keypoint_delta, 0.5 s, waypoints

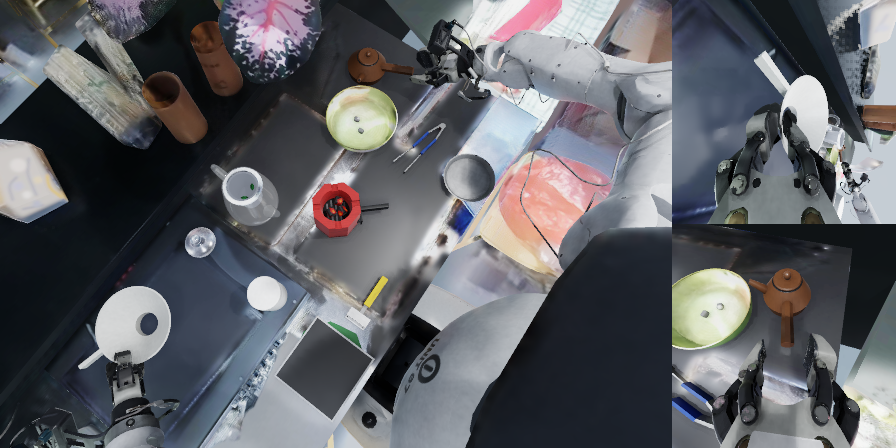R 202 819 606, -82 50 29, 33 0 94, 55. L -390 727 -73, -50 57 65, 13 -69 71, 3. Camera 885, 0 97 24, 100 0 0

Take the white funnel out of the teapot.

R499500500501499505498499496 L501503498498504496500498502
